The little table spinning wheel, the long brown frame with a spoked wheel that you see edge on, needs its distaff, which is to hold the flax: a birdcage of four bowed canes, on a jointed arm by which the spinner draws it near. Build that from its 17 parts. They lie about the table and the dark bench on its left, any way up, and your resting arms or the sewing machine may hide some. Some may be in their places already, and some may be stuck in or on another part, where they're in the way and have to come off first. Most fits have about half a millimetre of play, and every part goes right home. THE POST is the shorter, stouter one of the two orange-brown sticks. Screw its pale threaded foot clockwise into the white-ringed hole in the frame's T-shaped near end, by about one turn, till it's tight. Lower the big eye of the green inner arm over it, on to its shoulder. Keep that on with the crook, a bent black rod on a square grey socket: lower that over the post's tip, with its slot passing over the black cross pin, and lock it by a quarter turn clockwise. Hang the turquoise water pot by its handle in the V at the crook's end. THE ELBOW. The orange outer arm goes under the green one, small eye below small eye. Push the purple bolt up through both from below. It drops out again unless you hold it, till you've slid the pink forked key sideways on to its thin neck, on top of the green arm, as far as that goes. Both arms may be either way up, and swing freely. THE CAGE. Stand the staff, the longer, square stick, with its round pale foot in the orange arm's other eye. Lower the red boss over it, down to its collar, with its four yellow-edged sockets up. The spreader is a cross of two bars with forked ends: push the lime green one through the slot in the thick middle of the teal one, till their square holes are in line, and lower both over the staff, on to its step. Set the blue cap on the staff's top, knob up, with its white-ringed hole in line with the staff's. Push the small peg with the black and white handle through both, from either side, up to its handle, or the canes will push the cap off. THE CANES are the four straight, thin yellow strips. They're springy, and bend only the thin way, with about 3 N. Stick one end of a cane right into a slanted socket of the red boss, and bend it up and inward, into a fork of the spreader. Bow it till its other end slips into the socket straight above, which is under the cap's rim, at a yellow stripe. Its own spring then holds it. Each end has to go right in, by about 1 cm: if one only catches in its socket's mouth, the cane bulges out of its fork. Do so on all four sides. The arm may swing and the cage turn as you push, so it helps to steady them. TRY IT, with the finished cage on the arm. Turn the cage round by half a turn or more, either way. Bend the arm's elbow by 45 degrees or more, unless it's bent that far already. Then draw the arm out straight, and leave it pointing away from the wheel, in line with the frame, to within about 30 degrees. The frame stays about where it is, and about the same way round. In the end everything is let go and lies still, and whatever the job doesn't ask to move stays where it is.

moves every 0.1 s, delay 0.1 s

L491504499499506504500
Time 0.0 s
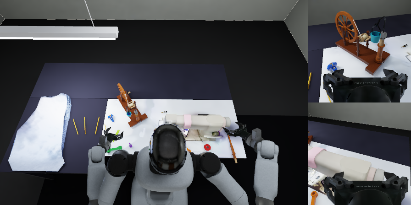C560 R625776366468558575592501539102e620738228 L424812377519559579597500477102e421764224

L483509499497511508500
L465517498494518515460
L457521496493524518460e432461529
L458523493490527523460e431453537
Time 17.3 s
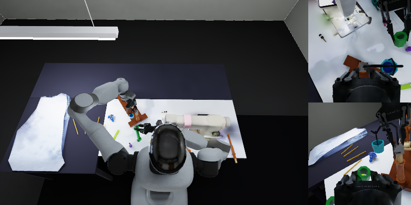C560 R462811375413541529542528586033e609791324 L462815410528596491462502407024e396694353

L500501496499461500490e472508476
L500501496499462500490e474511476
L501500496500463500490
L501500496500468500490
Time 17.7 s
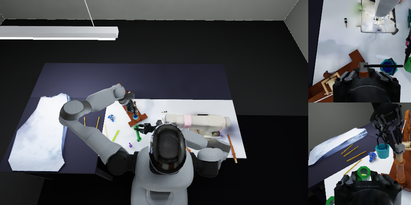C560 R462811375413541529542528586033e609791324 L461815411529595505512502401024e388696345

L501501496500472500490
L502501497500477500490e496497493
L502500497499481500490e506482499
L499501498499487501490
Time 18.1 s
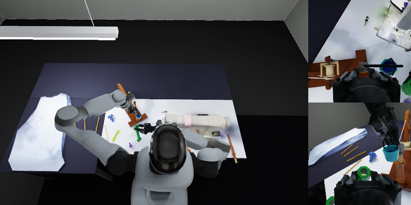C560 R462811375413541529542528586033e609791324 L460815411526595516550501414024e383698339

L499501498500491501490
L500500498500496500490e504492501
L500500498e504493502
hold
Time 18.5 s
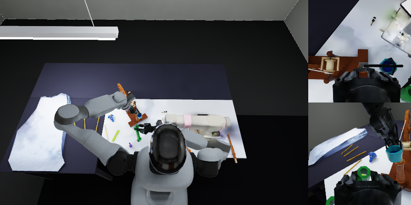C560 R462811375413541529542528586033e609791324 L459815411523595519559502419024e385694339

hold
hold
L501500500499496500490
L500500500500492500490
L500500500500493500490
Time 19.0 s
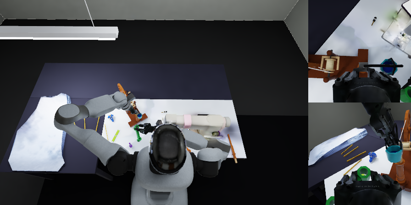C560 R462811375413541529542528586033e609791324 L459815411522596520564501423024e386692340

L500500499500494500490e510483503
L500499499500496500490e514478504
L499499499
L500496500
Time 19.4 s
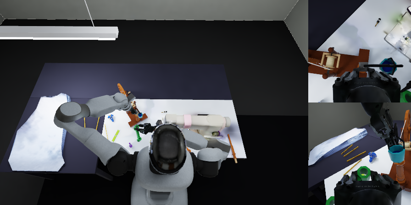C560 R462811375413541529542528586033e609791324 L459815411521596521568501427024e388687340

L501494501e513481502
L502491501e517475502
L500490502
L500494502
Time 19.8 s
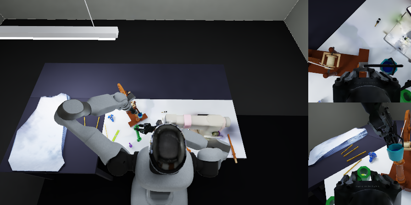C560 R462811375413541529542528586033e609791324 L459813411521596521568501427024e392682341

L502496502e505494501
L502497502e505494501
L502497502
L502498502
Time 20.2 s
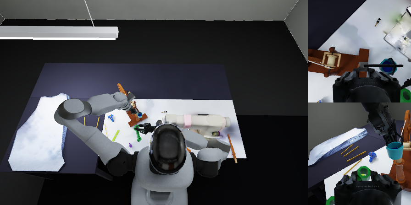C560 R462811375413541529542528586033e609791324 L458813410520596520568501427024e393680341

L502498502
L502498502
L502498502
L501498501
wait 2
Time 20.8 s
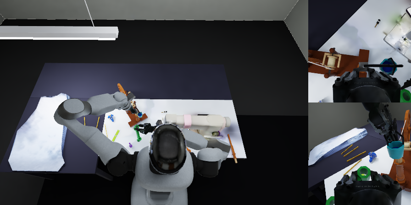C560 R462811375413541529542528586033e609791324 L459812411521596521568501427024e393679340

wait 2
L500492500
L500483500
Re505490512 L492481499e509478489
Re507488515 L485484497e510475486
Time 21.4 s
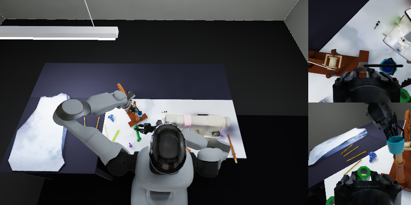C560 R462810375413540529542529586033e609791325 L459807411522595521568501427024e393677337

R502502500 L476490496
L473495495
R503492505499500498490 L473497494e502487486
R506483510e507480524 L473496495e509482488
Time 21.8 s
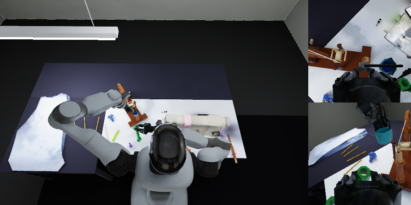C560 R462811375414542529542528586033e610788329 L450804409521595521568501427024e394671332

R508470522501500496490e506474534 L473495495
R510468527502500493490 L473496496
R505469534503501490490 L480497498e506490493
R500474536503502488490e487464552 L485498499e512487498
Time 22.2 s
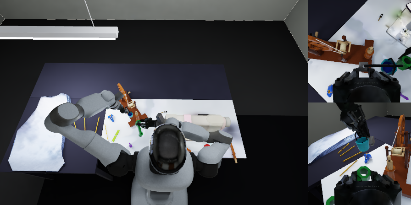C560 R466800385419551529545524586033e609778342 L440802407522595521568501427024e395666327

R494486542504504485490e481445567 L491499500
R493498548506506481490 L496500501
R491507541505506483490
R491509535505506486490e468461538 Le511493504
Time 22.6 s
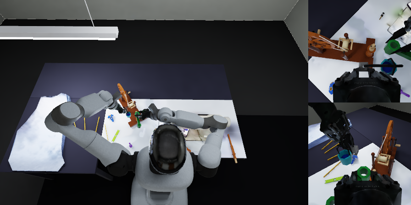C560 R461797401433565537555509583033e599764362 L438802406521595521568501427024e398664327

R494510526504505490490e477468527 Le512491504
R496506520503503493490 L497500500
R501505512501502496490
R503503506e498489505
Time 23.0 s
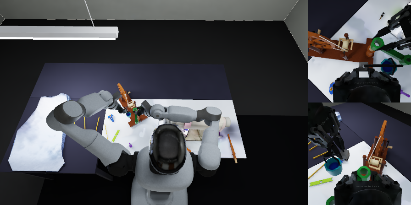C560 R458799407441569542558501581033e591756370 L438802406521596521568501427024e400662327

R504502503e501490504
R503501503
R503501502
R503502502
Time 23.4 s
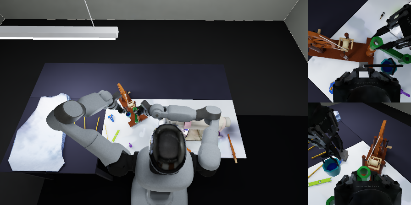C560 R458800408441569542558500581033e591754371 L438802406521596521568501427024e400662328

R503501502
R502501502
hold
hold
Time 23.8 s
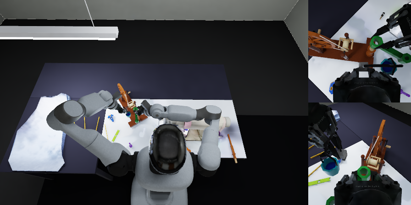C560 R459800408442570543559500581033e591753371 L438802406521596521568501427024e401662328

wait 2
R501501501
R501502502499500501490
R501505502e503482505
R501507502e502476507
R502514501
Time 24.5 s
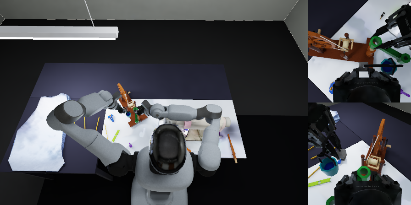C560 R459801409441569542559502581033e591750372 L438802406521596521568501427024e401662328

R501520500
R501517498e498489504
R500510498e497481506
R500504500
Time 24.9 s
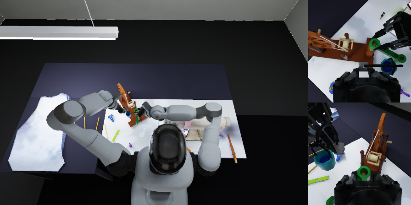C560 R460807409442569542560502580033e591746373 L438802406521596521568501427024e401662328

R499506499
R499506499e496488504
R499506499e496486505
R500503500
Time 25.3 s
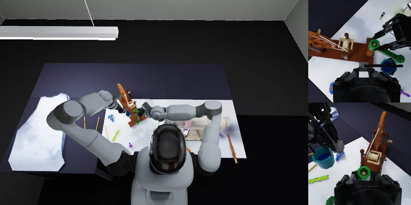C560 R459809409442569542559501580033e590742374 L438802406521596521568501427024e401662328

hold
hold
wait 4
R500506500
R500513500
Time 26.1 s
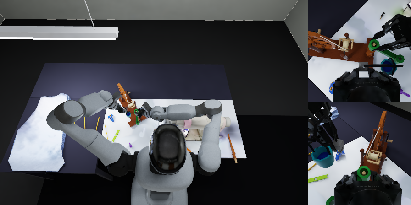C560 R459810409441569542559501581033e590741375 L438802406521596521568501427024e401662328

R500518499
R500518499
R500513499
R501509500
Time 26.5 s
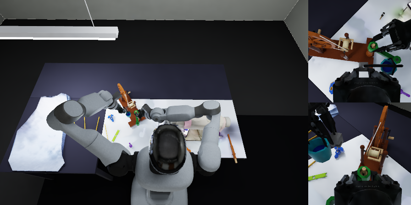C560 R459815409442569542559501581033e589743375 L438802406521596521568501427024e401662328

R500504500e498496502
Re498495502
hold
hold
